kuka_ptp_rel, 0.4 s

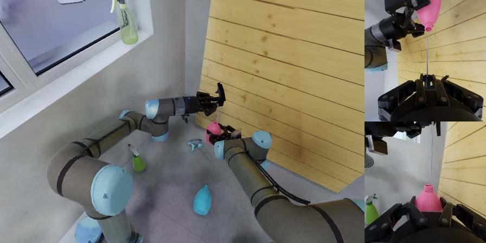R joints -71 -92 -116 -161 -118 -4, 551 -129 278, 69 71 -14, 72 -69 0, 73. L joints -99 -100 -107 14 38 11, 544 -132 479, 47 -87 -13, 88 47 0, 28. Camera -114 -92 1083, 64 12 -76, 18 -98 0

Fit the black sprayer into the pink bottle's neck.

R: PTP_REL {A1 0.16, A2 1.21, A3 1.72, A4 -2.89, A5 0.16, A6 -0.22}
R: GRIP(33.7)
L: PTP_REL {A1 0.43, A2 -1.03, A3 -1.68, A4 2.57, A5 -0.42, A6 0.16}
L: GRIP(0.0)
